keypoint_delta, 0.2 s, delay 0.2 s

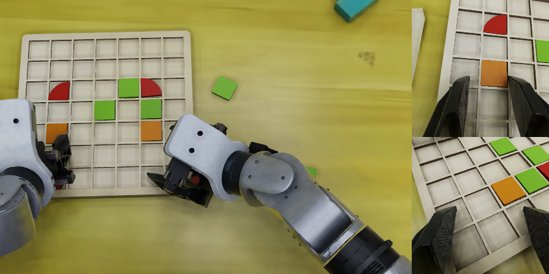R -49 688 200, -76 54 37, 42 -3 91, 59. L -189 681 217, 3 72 69, 99 -10 7, 34. Camera 705, 0 95 31, 100 0 0

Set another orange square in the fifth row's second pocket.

R497489504506512490510515498 L501491499498500500507500502
